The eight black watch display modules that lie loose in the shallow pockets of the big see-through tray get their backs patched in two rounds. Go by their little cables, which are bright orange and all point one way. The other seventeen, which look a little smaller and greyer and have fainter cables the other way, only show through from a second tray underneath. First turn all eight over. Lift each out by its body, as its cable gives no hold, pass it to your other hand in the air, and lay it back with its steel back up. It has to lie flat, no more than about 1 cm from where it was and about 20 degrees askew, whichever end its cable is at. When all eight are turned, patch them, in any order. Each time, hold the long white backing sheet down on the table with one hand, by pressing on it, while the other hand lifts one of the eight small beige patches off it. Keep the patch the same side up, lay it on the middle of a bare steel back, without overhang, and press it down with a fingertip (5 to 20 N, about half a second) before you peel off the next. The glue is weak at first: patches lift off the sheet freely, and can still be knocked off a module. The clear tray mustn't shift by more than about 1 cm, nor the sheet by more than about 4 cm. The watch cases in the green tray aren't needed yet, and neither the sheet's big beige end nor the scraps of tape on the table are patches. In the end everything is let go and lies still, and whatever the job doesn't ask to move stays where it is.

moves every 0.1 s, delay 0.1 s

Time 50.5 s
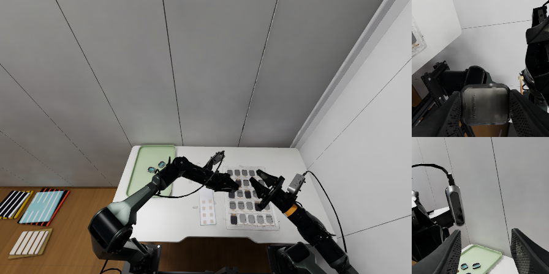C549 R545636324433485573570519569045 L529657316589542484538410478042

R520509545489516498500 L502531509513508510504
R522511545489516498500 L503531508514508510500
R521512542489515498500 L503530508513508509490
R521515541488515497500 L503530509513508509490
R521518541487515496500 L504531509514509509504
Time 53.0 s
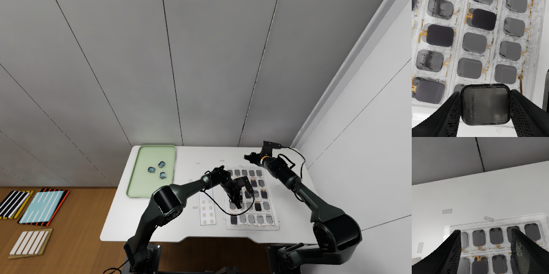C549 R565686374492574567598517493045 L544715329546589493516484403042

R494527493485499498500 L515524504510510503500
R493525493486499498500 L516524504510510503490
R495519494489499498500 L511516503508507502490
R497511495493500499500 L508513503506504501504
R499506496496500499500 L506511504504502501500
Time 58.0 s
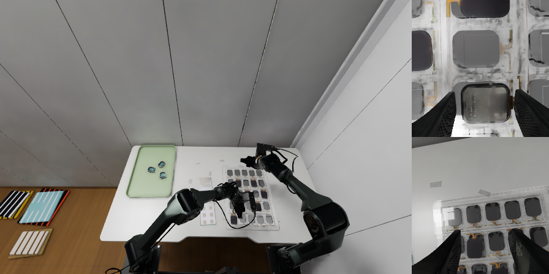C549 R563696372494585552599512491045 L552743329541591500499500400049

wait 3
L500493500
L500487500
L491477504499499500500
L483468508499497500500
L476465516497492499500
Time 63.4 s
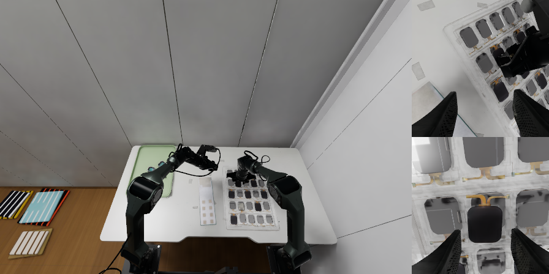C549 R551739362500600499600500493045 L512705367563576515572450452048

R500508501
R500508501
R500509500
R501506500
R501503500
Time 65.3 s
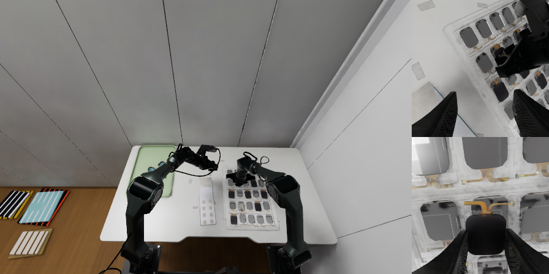C549 R551740362500600500600500493033 L512705367563576515572450452048

R494449509515497503500
R494456508515497502490
R494457507517497502490
R494456507519496503504
R495462506517496503500
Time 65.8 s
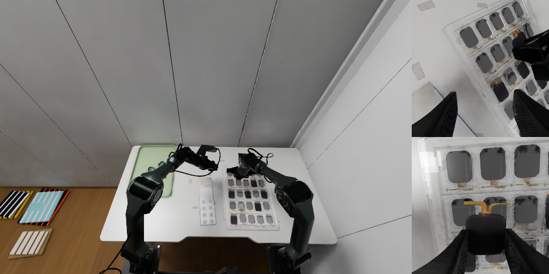C549 R549722365496598517600505497033 L512705367563576515572450452048

R494459505519496504490
R493457503520496505490
R493463502517496504504
R492460501518495505500
R492457499520495506490
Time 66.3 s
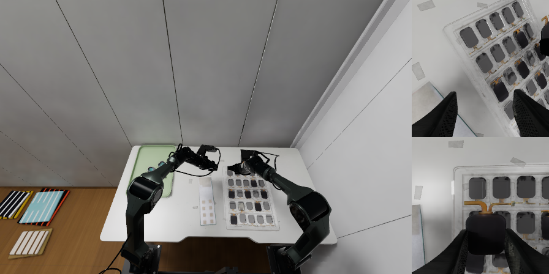C549 R547708366490592537599510502033 L512705367563576515572450452048

R493463499517496505490
R492459497519495506504 L503488492497498496500
R491454494521493507500 L507476484493497492500
R489449489523492509490 L511462474489495488500
R488445486524491510490 L514456465486495485500
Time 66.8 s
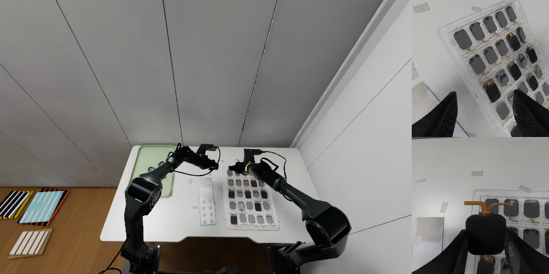C549 R544692364479579558598517512033 L513700366566573515571445455048

R487446482524491510504 L514453460484495484500
R488448479524490510500 L514452458484496483500
R488450475524489511490 L514452456483497483500
R488451472523489511490 L515452454483499483500
R488452468523488512504 L514452452483500484500
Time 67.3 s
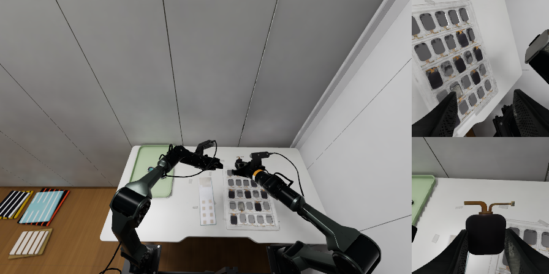C549 R540673356462554575592523530033 L518679352581559509559423473048

R489453465522487512500 L513452451483501484500
R490459466520488511490 L510458455485502486500
R491465467518489509490 L508464459487503488500
R492470469516490508504 L507469464488503489500
R493473468516490508500 L506471464488503490500
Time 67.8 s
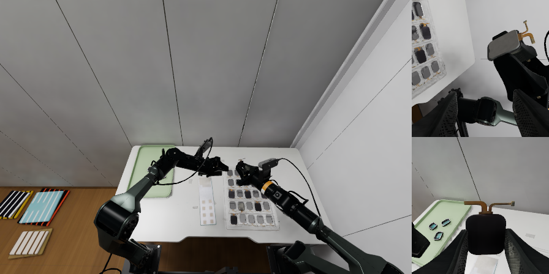C549 R537658344445528579583526549033 L521659336591542500541410490047

R494473466515490508490 L506471463488504490500
R495474466515490509490 L506472464489504490500
R496475463515489509504 L508475465490504491500
R496477463514489508500 L509480469491504492500
R497480465513490507490 L510484473492504494500
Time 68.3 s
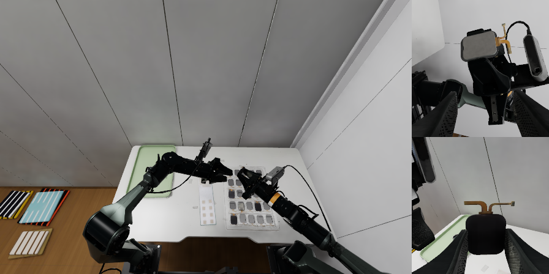C549 R535650331433508574573525563033 L524646323596528493528404501047

R497484473510492506490 L508490479493503495500
R498487477509493505504 L505496487495502497500
R499489480508494504500 L503500493497502499500
R499490481507494504490 L502502496
R498491483506494503490 L501503496
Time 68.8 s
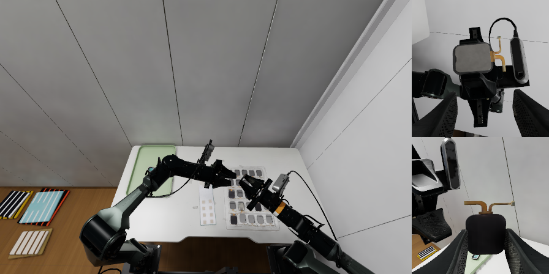C549 R535646322427496568566523572033 L526642318597523489523403506047

R498492484506495503504 L501503496
R499492485505495503500 L502502496
R500492486505496503490 L501502496
R500492486505496504490 L501502497
R499494488505496502504 L501502499
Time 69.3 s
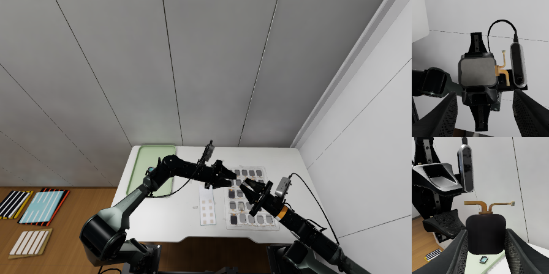C549 R535644318424491564562521576033 L526642317597523488524403506047

R499494491504497502500 L501502499
R499494493503498502490
R500495494503498501490
R500496494503499501504
R500496495
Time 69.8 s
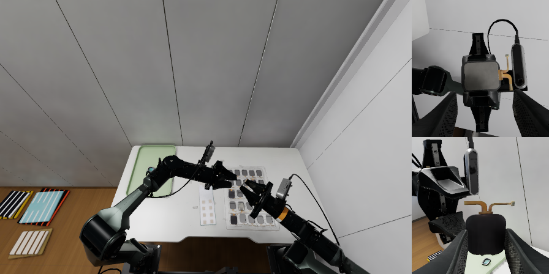C549 R534644316423489563560520577033 L526643317597523487524403507047

R500497496502499500490
R500498498
R500498499500499501504
hold
R500500500500501500490
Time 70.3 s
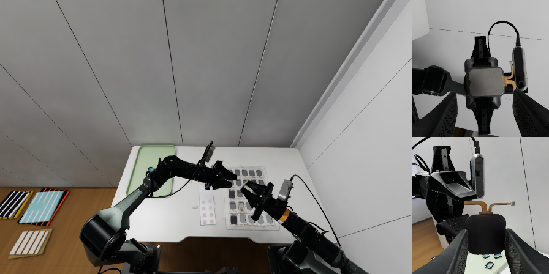C549 R535642314422486561558520579033 L526643317597523487524403507047

hold
R501501501500501499504
R501502502
R500502501499500499490
hold
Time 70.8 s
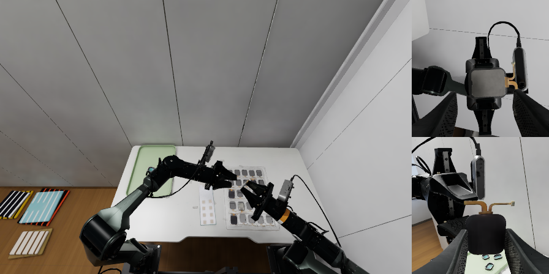C549 R535642314422486561558520579033 L526643317597523487524403507047

R500501501500500500504
hold
R500500500500500500490
hold
R500500499500500500504
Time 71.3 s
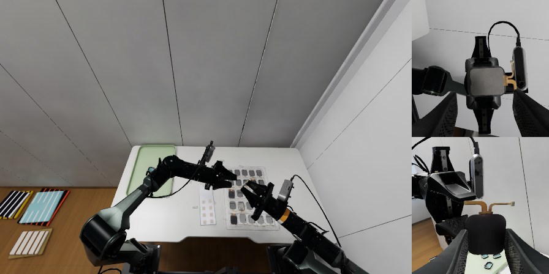C549 R535642315422486562559520578033 L526643317597523487524403507047

L506500499500499500513
R500500500500500500490 L513500498500499500513
L511500500500499500507
R500500500500500500504 L512499501
L512497502
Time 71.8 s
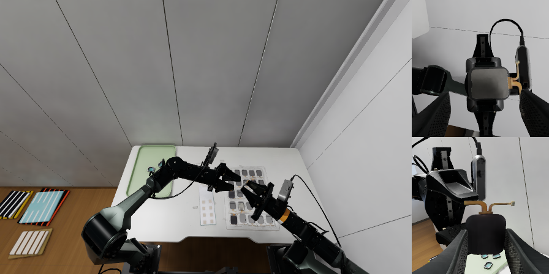C549 R535642315422486562559519578033 L529644315596523487524403507060

R500500500500500500490 L512496501
L511496501
R500500500500500500504 L507495501
L507496502
R500500500500500500490 L507496502
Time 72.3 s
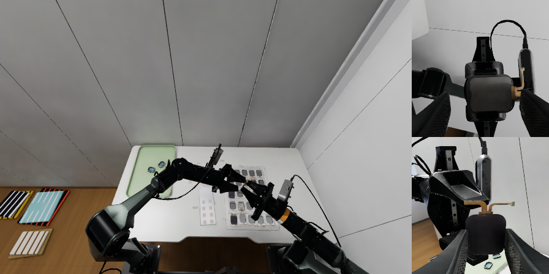C549 R535642315422486562559519578033 L533645315596524487525403506060

L509496502
R500500500500500500504 L507496502
L505495502
R500500500500500500490 L502495502
L501494503
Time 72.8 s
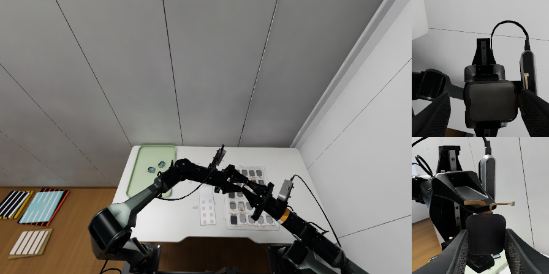C549 R535642315422486562559519578033 L536645315596524487525403507060

R500500500500500500504 L501494502
L501494502
R500500500500500500490 L500496502
L500497501
R500500500500500500504
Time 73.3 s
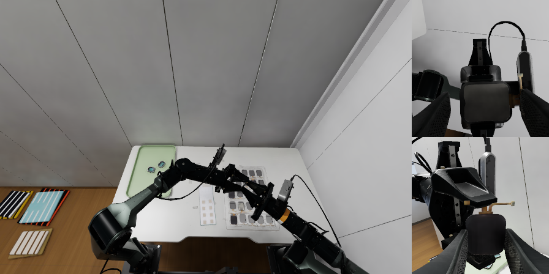C549 R535642315422486562559519578033 L536644315596523487524403507060

hold
R500500500500500500490
hold
R500500500500500500504
L500500500499500500474
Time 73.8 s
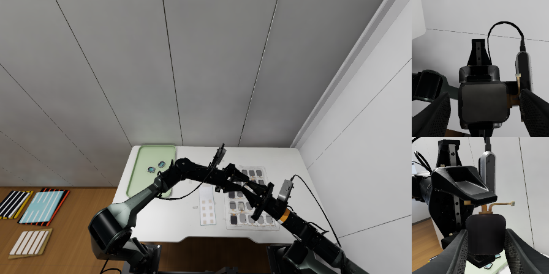C549 R535642315422486562559519578033 L536644315597523487524403507060

R500500500500500500490 L500500500499500500474
L500500500500500500487
R500501500500500500504 L500500500500500500493
L500500500500500500493
R500501500500500500490 L500500500500500500493
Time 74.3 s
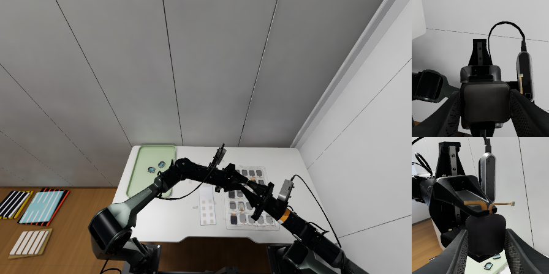C549 R535642315423486562559519578033 L536644315596523487524403507042

hold
R499501500500500500504
hold
R500500500500500500490
hold
